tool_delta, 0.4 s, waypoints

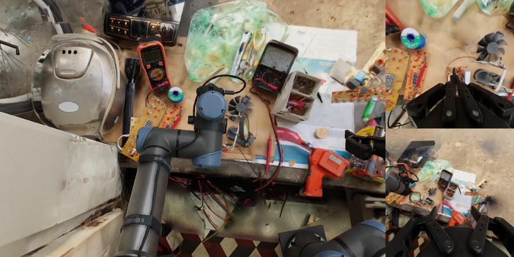R 398 685 93, -7 87 48, 98 -1 17, 88. L 49 1044 160, 0 100 0, 100 0 -8, 9. Camera 1115, 0 99 14, 100 0 0

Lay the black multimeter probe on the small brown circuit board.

R500500500500500500499 L496502502500500498491
